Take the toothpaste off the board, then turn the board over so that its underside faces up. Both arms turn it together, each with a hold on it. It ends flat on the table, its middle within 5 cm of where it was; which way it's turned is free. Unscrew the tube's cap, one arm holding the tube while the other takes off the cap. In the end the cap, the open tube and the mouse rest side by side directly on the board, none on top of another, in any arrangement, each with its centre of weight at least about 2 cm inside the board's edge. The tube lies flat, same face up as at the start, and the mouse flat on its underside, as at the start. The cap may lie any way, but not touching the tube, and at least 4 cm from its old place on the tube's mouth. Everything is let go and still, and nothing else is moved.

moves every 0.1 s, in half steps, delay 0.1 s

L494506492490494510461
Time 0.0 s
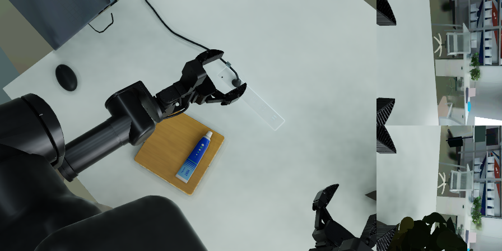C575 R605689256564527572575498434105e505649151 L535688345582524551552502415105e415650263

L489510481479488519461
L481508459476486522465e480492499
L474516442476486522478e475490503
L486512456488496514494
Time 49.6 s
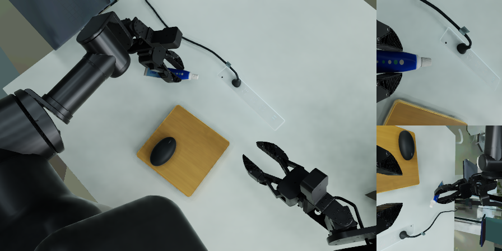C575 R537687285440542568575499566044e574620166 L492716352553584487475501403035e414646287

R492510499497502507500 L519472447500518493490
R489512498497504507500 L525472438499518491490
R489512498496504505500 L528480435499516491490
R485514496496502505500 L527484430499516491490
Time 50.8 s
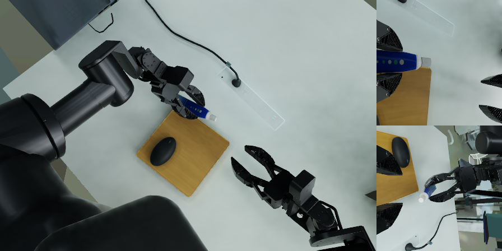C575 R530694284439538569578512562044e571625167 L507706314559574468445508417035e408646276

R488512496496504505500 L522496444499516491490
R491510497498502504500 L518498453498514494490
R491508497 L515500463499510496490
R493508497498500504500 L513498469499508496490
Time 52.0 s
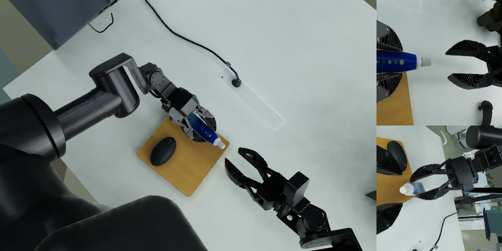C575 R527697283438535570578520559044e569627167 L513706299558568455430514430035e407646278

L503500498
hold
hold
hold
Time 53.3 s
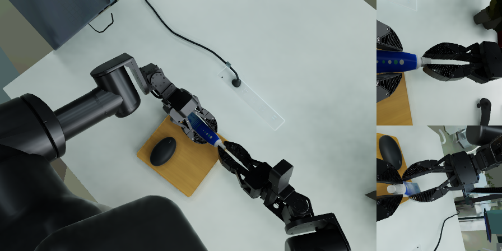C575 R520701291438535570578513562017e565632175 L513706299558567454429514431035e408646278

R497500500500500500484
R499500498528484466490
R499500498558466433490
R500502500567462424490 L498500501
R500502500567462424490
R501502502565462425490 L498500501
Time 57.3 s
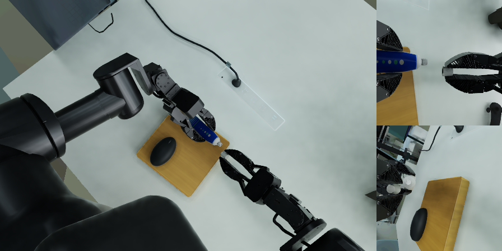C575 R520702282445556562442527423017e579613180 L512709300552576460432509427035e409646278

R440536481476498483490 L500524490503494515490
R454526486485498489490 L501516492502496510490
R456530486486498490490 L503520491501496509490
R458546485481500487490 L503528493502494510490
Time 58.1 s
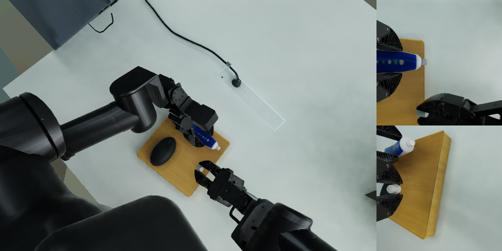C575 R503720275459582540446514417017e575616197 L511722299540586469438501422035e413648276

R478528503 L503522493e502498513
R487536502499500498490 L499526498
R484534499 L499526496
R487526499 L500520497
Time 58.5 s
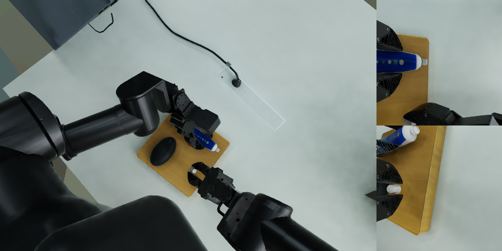C575 R500726276459583538447513416017e570620202 L511727299539587469438500421035e414649277

R494520502 L502512496
R494516502 L504510495
R495508503500500500516 L504504495499502498524
R496502501500500500516 L504500495499502498524
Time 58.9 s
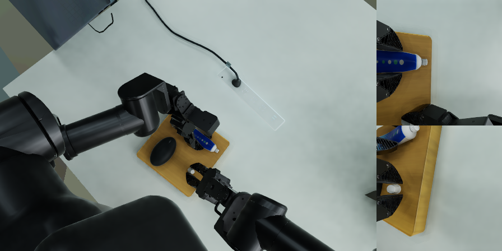C575 R499729276460583538447513416022e569621203 L511729299539587469438500422043e415649277

R497500502500500500513 L502498496500500500521
R498500501500500500505 L502500499500500500509
Re498508494
Re498508494 L502500496
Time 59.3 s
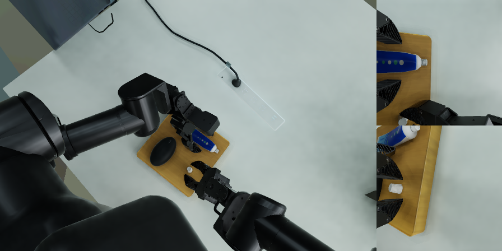C575 R499729276460583538448513416031e569621203 L511729299539587469438500421057e415649277

L502498496
hold
R503478498 L498478501
R507458495 L493458505
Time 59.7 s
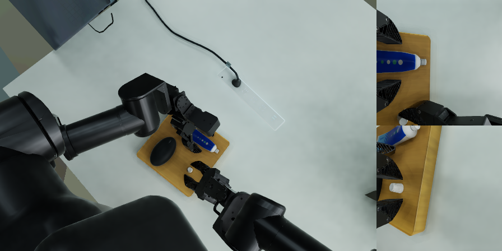C575 R498728275459583537447512416031e570620202 L511727298539587468438499422057e414649277

R514438492 L484440516
R522428487 L478432520
R524430486 L478434520
R524438488 L477440519e471484518
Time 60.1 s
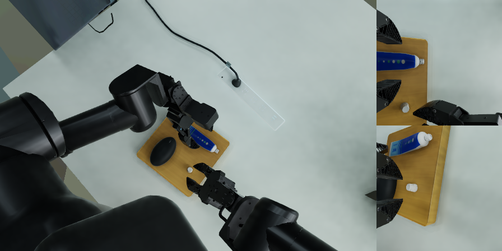C575 R502715272459583537447512416031e575614199 L508714301539586468438500422057e410647278

R514464495 L485466513e481488515
R507488500e507486503 L493490507
Re502492506 L496500501
L496500501
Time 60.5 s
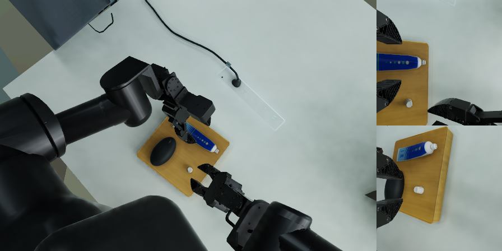C575 R504710271460583538447513416031e578610197 L507710302539586469438500422057e408646280

L496502501
hold
hold
hold
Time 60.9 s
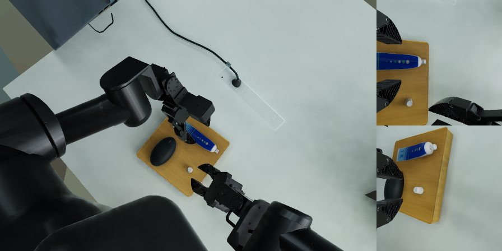C575 R504710271460583538447513416031e578610197 L506710302539587469438500422057e408645280

hold
hold
hold
hold
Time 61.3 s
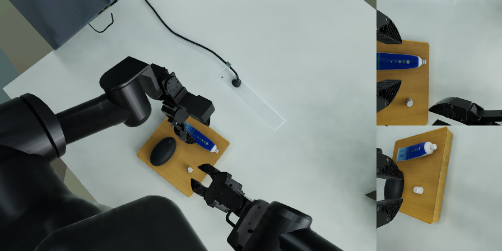C575 R504710271460583538447513416031e578610197 L506710302539587469438500422057e408645280

hold
hold
hold
hold
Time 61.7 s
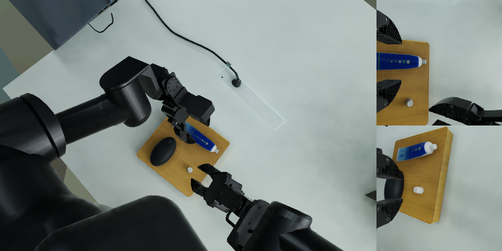C575 R504710271460583538447513416031e578610197 L506710302539587469438500422057e408645280

hold
hold
hold
hold
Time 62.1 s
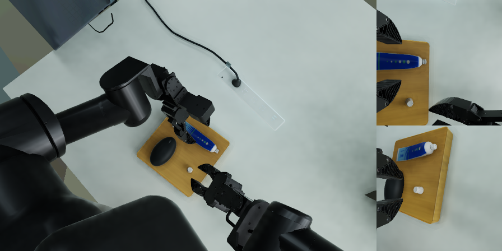C575 R504710271460583538447513416031e578610197 L506710302539587469438500422057e408645280

done
